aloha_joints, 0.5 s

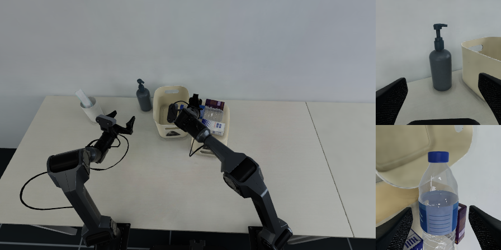R joints 44 128 -122 -40 65 -24, 488 -20 209, 69 -16 -70, 68 -16 71, 75. L joints 16 117 -48 39 -64 -10, 492 315 160, 94 -31 -12, -31 -95 -1, 92. Camera -81 -6 952, 56 2 -83, 2 -100 -1
[0.278, 2.039, -0.840, 0.684, -1.111, -0.181, 0.87, 0.765, 2.240, -2.126, -0.704, 1.129, -0.422, 0.71]

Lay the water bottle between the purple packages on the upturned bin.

[0.278, 2.039, -0.840, 0.684, -1.111, -0.181, 0.87, 0.903, 1.917, -1.891, -0.700, 1.132, -0.374, 0.72]
